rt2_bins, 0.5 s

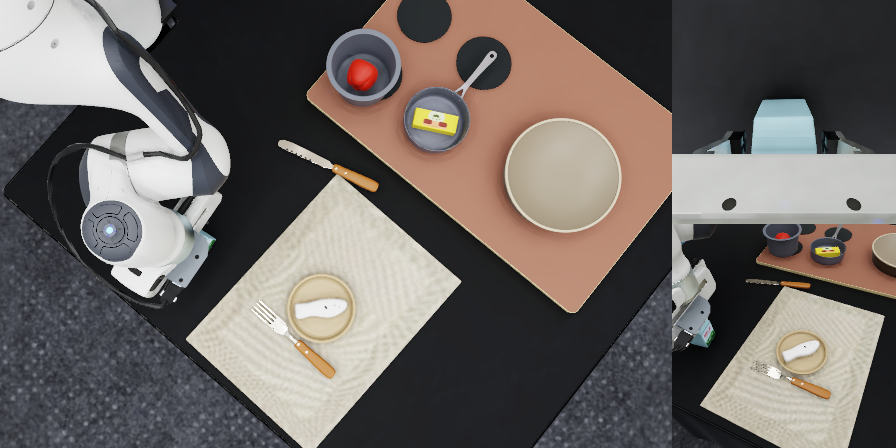R 397 -237 60, -1 0 -100, -11 99 0, 65. Camera 625 -98 880, -6 6 -100, 77 64 -1

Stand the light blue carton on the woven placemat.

0 128 128 121 127 128 127 222
